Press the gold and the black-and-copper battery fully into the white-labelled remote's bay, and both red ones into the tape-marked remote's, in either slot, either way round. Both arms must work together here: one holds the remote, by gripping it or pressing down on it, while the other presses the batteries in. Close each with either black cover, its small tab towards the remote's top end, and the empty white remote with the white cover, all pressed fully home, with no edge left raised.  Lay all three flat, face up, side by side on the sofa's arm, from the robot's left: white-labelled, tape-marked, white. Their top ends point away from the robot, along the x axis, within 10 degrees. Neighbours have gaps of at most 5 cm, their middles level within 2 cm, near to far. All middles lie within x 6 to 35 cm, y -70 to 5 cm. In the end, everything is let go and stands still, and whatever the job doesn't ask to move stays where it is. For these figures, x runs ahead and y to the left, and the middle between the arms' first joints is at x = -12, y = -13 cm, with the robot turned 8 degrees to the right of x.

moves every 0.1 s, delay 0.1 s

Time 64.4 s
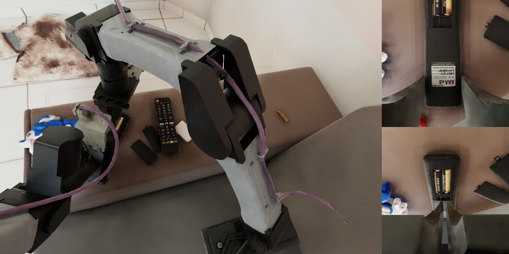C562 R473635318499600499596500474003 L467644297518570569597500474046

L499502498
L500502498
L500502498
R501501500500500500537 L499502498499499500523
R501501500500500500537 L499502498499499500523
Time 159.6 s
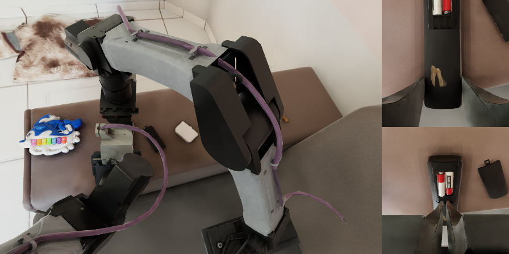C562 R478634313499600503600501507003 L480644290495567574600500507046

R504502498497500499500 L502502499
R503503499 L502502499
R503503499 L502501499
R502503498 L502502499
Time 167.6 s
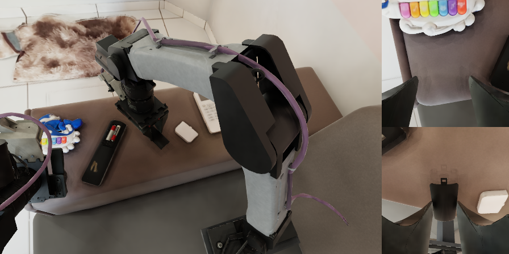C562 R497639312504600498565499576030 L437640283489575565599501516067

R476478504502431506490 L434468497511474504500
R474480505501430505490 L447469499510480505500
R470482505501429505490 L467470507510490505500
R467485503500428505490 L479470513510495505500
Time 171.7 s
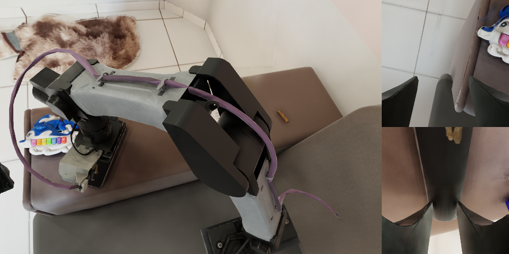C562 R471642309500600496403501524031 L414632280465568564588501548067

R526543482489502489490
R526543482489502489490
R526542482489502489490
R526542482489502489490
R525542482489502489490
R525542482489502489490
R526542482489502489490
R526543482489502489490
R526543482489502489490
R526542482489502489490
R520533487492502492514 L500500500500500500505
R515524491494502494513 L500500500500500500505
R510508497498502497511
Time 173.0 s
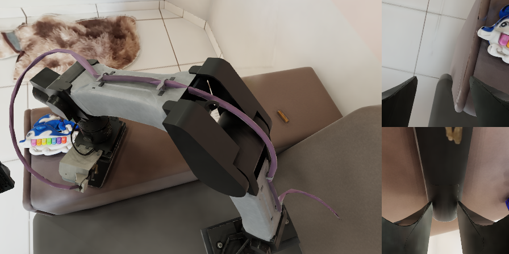C562 R471642308500600495403501524037 L414632280465568564588501548070

R502487505502502501500
R502471506502502502500
R501456506502502503500
R499445505497509511500 L511500506501505500500
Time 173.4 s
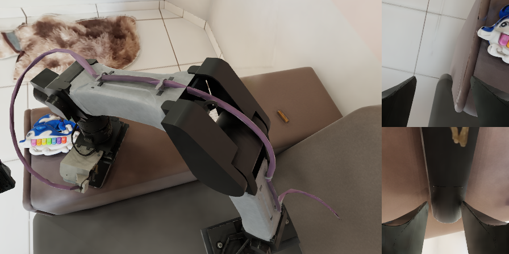C562 R472641308502600494403504524043 L414632280465568564588501548071

R498438502491516519500 L522501513501510500500
R499429496480526530500 L548503521502521500500
R500423490470533537500 L569507524501528500500
R502412480461534542500 L585510518501533500500
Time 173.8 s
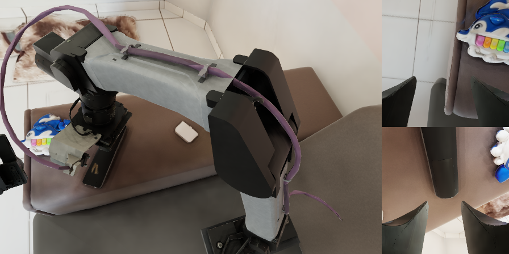C562 R472625309483597484408490539043 L423630287474565571594501534071

R505407471455531544500 L590516507499534499500
R506409467457524542500 L586519494498532499500
R508412466459517539500 L581520487498530500500
R506435470469510529500 L558519483498522500500
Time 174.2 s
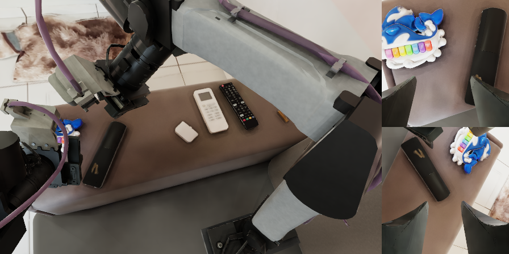C562 R475598305437570467435475571043 L454629293506561579600501492071

R504456477477505520500 L536518483497514500500
R503477483485502510500 L514517486496505501500
R503488488490501505500 L506515488496502501500
R504492493494501503500 L500515489496499501500
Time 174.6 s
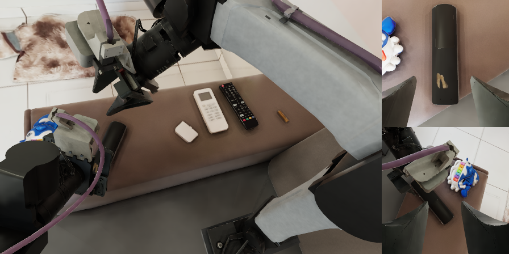C562 R475585300423549459444478580043 L466630291520560578597501474071

R505494495496502502500 L498515490496499501500
R505495497497502502500 L498515490496499501500
R506496497498502501500 L498516490496499501500
R504495498 L498512492497499501500
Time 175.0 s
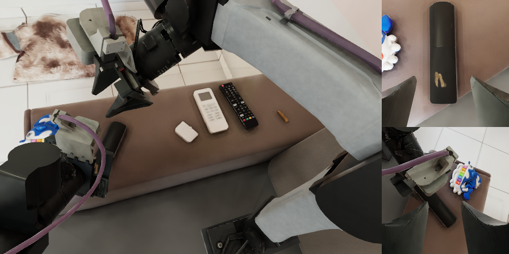C562 R475585299422547458444480581043 L467631290521561577597500474071

R502495498 L498507495
R501498499 L499503498
hold
hold
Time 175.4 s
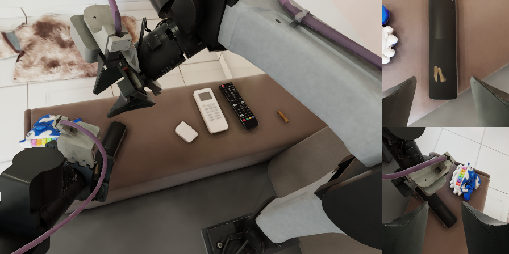C562 R476584298421545458445480581043 L466633288519562576597501475071

hold
hold
L498504500
L497507500500499500500
L496517499
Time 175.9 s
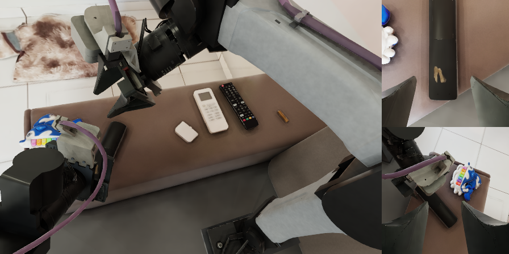C562 R476584298421545458445480581043 L466634288519561576597501475071

L495527498
L495531496496500501500
L495531494496500501500
L497520496
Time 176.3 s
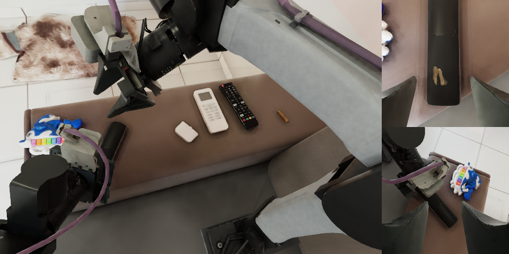C562 R476584298421545458445480581043 L466641289519561577597501475071

L497514496497501501500
L498507498
L498504500
L498504499
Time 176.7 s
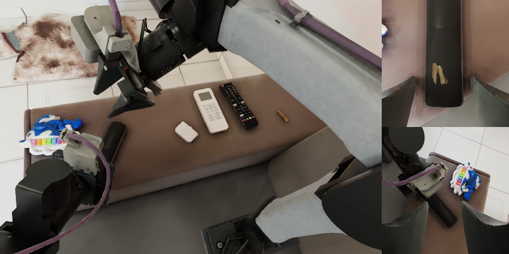C562 R476584298421545458445480581043 L466644288519562577597501476071

L498504499
L498504499
L498504499
L498504499
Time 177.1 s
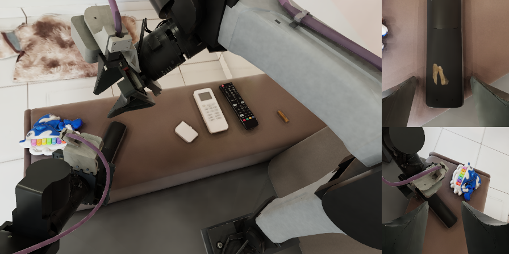C562 R476584298421545458445480581043 L465644288519561577597501476071

L499503498
L499502498
L499502499
L499503498
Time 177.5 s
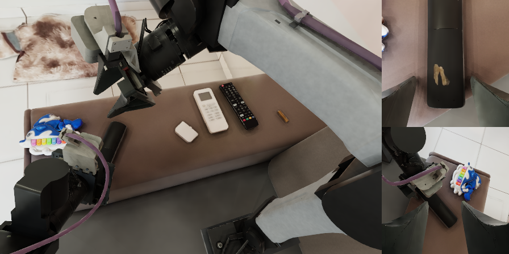C562 R476584298421545458445480581043 L465644288519561577597501475071

R500500501500500500528 L500503498498500500460
R500500501500500500528 L500502498499500500460
R500500501500500500515 L499503498498499500460
L498503498498499501460
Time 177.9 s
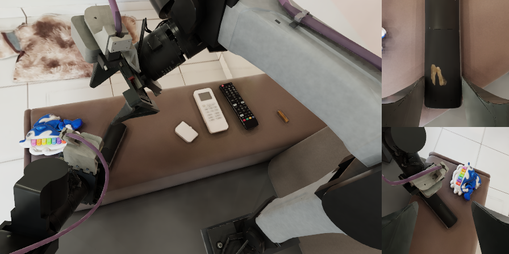C562 R476584298421545458445480581070 L466644288521561576597500474046

L498502498498499501460
L498500499499499501460
L499489500
L499479501499499500490
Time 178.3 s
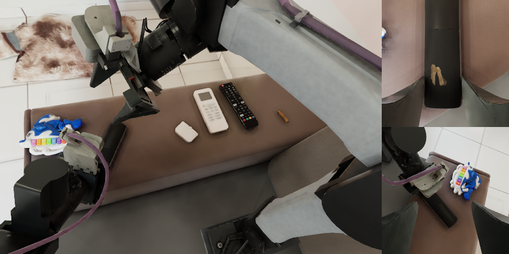C562 R476584298421545458445480581070 L466644288520562576597500474046

L502467501498496491490
L506457504498493482490
L515454507494486466490
L524452510492482454490
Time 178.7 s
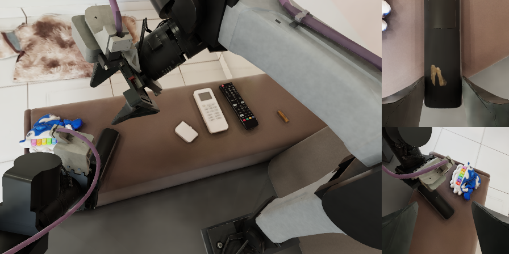C562 R476584298421545458445480581070 L463641282518572567598492482046

L529450509488478445490
L531448506484477441490
L530443506482477439490
L528438507480477439490
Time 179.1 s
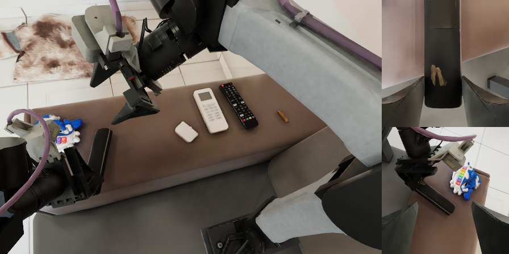C562 R476584299421545458445480581070 L466633281534573559584448517046

L523433507479477439490
L518429509478477440490
L511425511478478440490
L505423512477479440490
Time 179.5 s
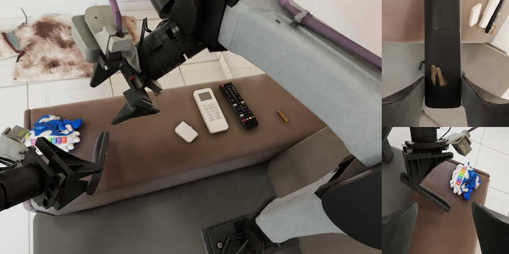C562 R476584299421545458445480581070 L470620281555565553533425557046

L497421513477480440490
L491419514477481440490
L485422514479484442490
L481424513481486444490
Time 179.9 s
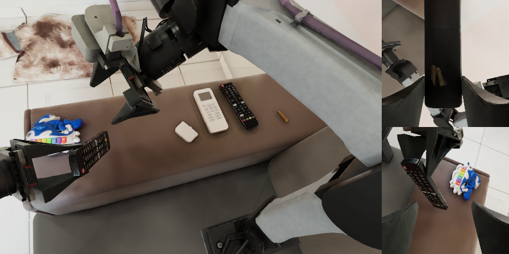C562 R476583299421545458445480581070 L467604284571545554474446580046

L483438511488491456490
L488448508495495468490
L494461504500499480490
L498469502503500487490
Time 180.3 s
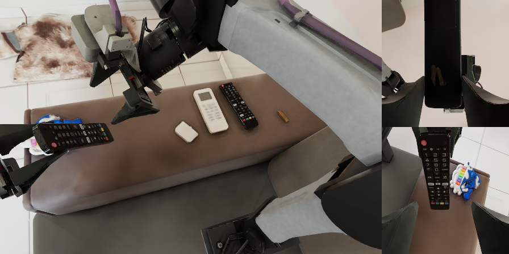C562 R476584299421545458445480581070 L461592287577527558447478582046

L499475502506501492490
L500478501506501495490
L500479500507502496490
L500480500507502497490
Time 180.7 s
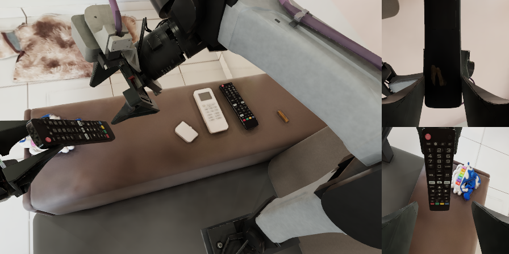C562 R476584299421545458445480581070 L461590287578523558445484582046

L500482500507502498490
L501488500505501498490
L501493499503501499490
L501496499
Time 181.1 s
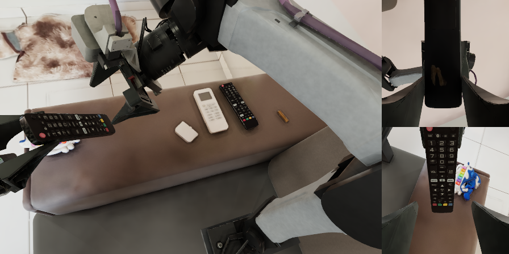C562 R476584299421545458445480581070 L461585288579518558445481581046

hold
hold
hold
hold
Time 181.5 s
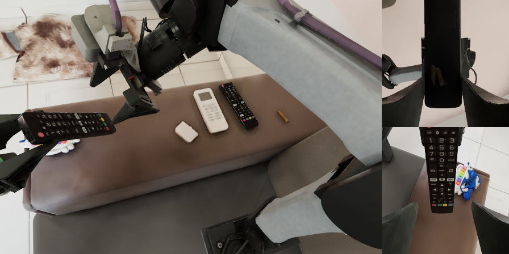C562 R476584299421545458445480581070 L461585288580517558445481581046

R496503496
R491507492499499501500
R484516487497500501500
R479525477494500499500
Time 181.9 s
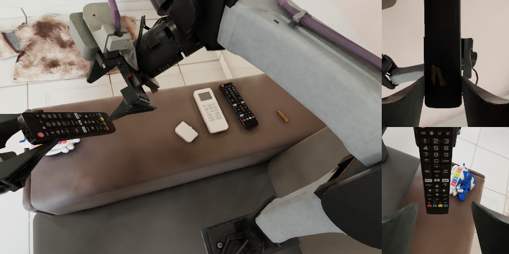C562 R474584300420544460446476581070 L461584288580517558445480581046

R481525473493500498500
R484521475493501497500
R491514481495502496500
R496509485496502496500
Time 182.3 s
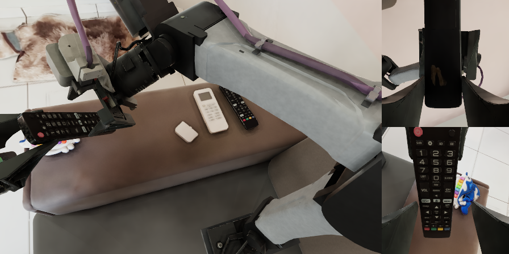C562 R466591295420541457445477580070 L461584288580517558445480581046

R500505490497502497500
R502504492498502498500
R502503493
R503502493
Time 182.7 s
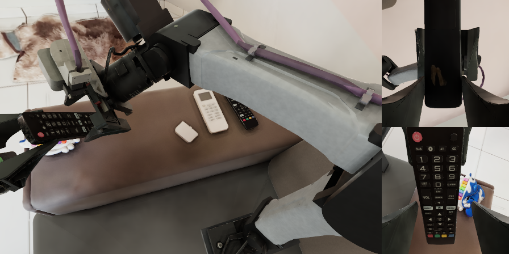C562 R465593294420542457446481582070 L461585288580517558445480581046

R502501493
R502501493
R502499494
R501497496
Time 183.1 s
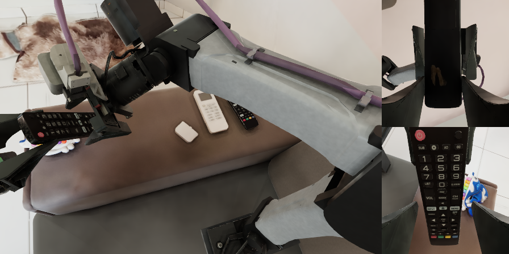C562 R465594293420542457446482582070 L461585288580517558445480581046

R501498498
hold
hold
hold
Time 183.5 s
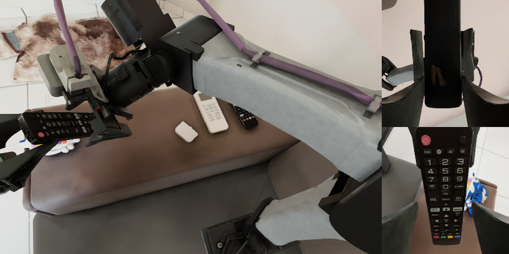C562 R465593292420542457446481582070 L461585288580518558445480581046

hold
hold
R500500500500500500460
R500500500500500500460
R500500500500500500460
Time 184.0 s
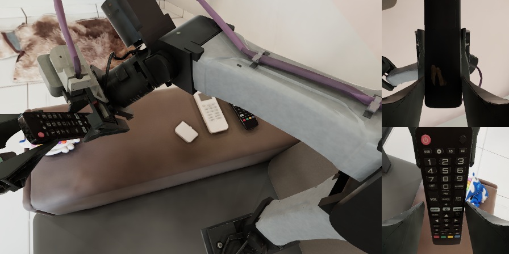C562 R465593292420542458447481582049 L461585288580518558445480581046

R500500499500500500460
R500500499500500500460
R500500499500500500460
hold
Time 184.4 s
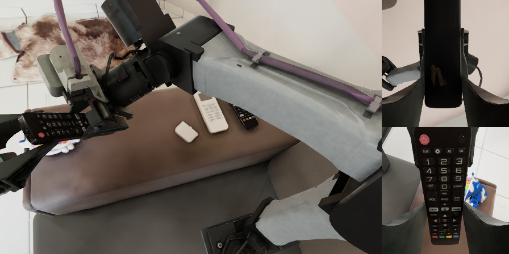C562 R465593292420542458447481582045 L461585288580518558445480581046

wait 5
L500500500500500500526
L500499501500500500526
L498502500500500500522
R500497502 L497505499
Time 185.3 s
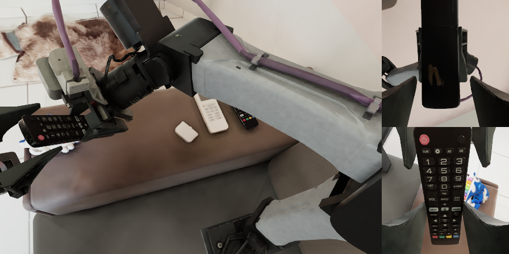C562 R465594291420543458446482582045 L461585288580518558445481581071

R501498505 L491513497
R502498507500501500490 L485518494502499502500
R507504522500507497490 L480523492506500505500
R512509536499512494490 L478525490511501508500
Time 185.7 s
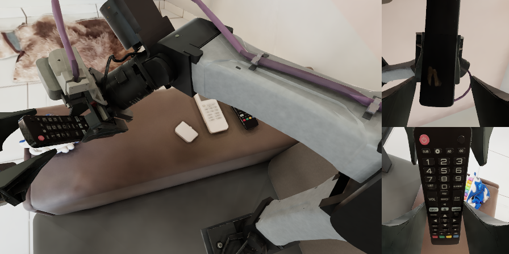C562 R465594292420543458447482583045 L457589287580518557443495582071

R524519561498523488490 L479526489515502511500
R534528577496530482490 L482526488516503513500
R544534585495535479490 L491519489515504514500
R552536585494537478490 L498514491512504512500
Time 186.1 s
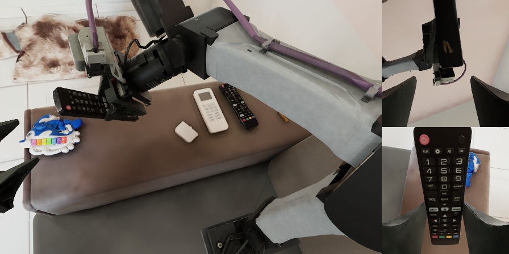C562 R475599308418552475466490593045 L449595285579515560440493580071

R561535580493537478490 L502508492508504509500
R567534576493537478490 L502506494503503505500
R575534568492537478490 L502506495502502504500
R581533562491537479490 L502505496500502503500
